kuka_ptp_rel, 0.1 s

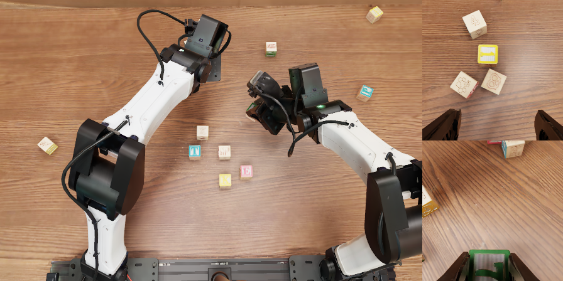R joints 13 98 56 -15 -26 -30, 379 -83 97, 39 55 -74, 80 -61 -2, 29. L joints -27 119 97 -38 -14 -23, 485 48 132, 55 -3 -84, -1 -100 3, 53. Camera 16 33 895, 33 -1 -94, -1 -100 1

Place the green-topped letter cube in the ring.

R: PTP_REL {A1 -0.76, A2 0.45, A3 0.91, A4 -3.87, A5 -2.47, A6 -5.48}
R: GRIP(18.0)
L: PTP_REL {A1 0.62, A2 3.37, A3 5.77, A4 -2.21, A5 0.34, A6 0.52}
L: GRIP(54.1)
